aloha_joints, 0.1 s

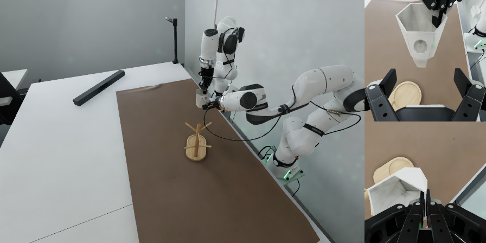R joints 16 -2 28 -94 1 93 101, 383 -4 335, 2 2 -100, -83 -56 -2, 4. L joints -33 -29 8 -137 -53 122 87, 398 102 319, 4 -80 -60, -99 -9 5, 88. Camera 840 846 953, -25 -70 -67, -94 34 0
[-0.569, -0.514, 0.142, -2.398, -0.926, 2.125, 1.516, 1.00, 0.279, -0.036, 0.497, -1.645, 0.022, 1.631, 1.766, 0.04]

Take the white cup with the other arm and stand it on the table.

[-0.594, -0.458, 0.137, -2.382, -0.962, 2.155, 1.550, 1.00, 0.279, -0.036, 0.497, -1.645, 0.022, 1.631, 1.766, 0.00]
